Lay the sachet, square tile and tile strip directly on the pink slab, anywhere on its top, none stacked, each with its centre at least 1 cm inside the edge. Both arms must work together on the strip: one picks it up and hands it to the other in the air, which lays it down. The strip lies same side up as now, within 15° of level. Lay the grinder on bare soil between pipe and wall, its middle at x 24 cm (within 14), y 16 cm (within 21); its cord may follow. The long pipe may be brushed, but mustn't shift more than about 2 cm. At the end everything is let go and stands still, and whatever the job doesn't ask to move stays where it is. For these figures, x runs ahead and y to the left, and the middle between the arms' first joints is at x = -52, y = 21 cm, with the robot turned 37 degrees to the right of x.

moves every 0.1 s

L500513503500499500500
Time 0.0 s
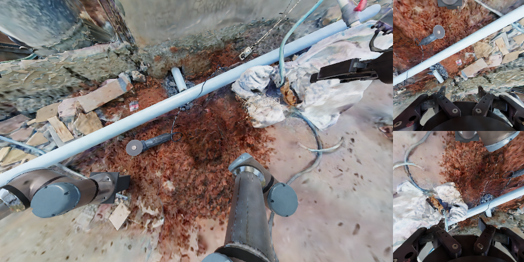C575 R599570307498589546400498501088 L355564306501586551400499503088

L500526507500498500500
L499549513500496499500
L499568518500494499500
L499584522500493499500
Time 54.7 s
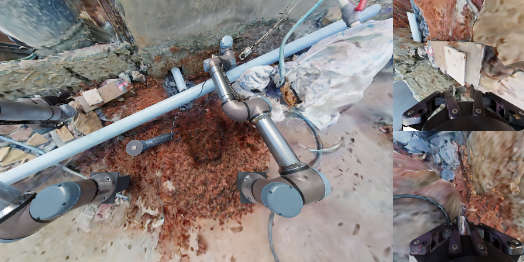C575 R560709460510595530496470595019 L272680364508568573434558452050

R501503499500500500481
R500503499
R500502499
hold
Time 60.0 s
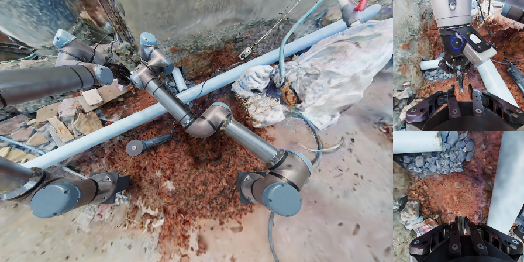C575 R412669375459590484530496405019 L401652373545589508517500402040

L506520502496498506500
L508524502495498506500
L508524502497499504495
L508523501498499503495
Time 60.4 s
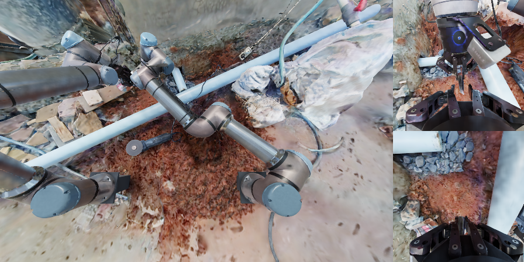C575 R413669376459590484530496405019 L403657373541591506519498402040

L508522501498499502492
L508520501499500501492
L506515500
L504511500
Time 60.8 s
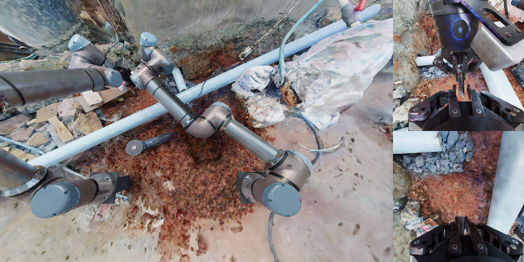C575 R413669376459590484530496405019 L404661374540592506519498402032

L502507500500500500468
L501505500500500500468
L500504500500500500468
L500504499
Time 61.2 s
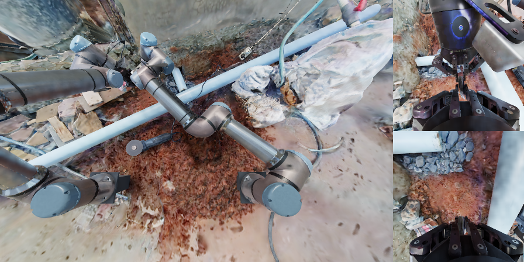C575 R413669376459590484530496405019 L405662374540591506519498402017

L500503499499500500481
L499503499499500500484
L499502499499500500484
L499501499499500500484
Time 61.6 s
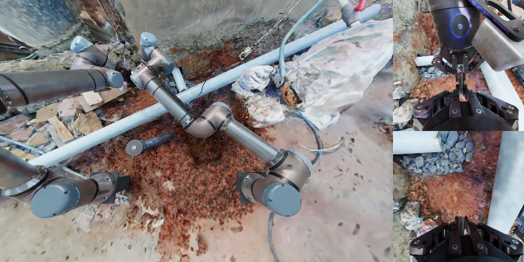C575 R413669376460590484530496405019 L405662374540592505519497402016

hold
hold
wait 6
R499499500500500500518
R499500500500500500518
